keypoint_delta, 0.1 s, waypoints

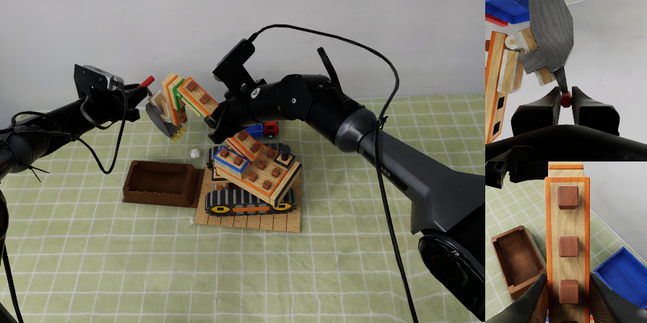R -73 498 422, -63 66 42, 56 0 83, 31. L -243 526 516, 57 34 75, -82 12 56, 12. Camera 711, -4 84 54, 100 5 0

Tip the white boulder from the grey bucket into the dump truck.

R498502501503500504498500496 L499504501503500497495501502
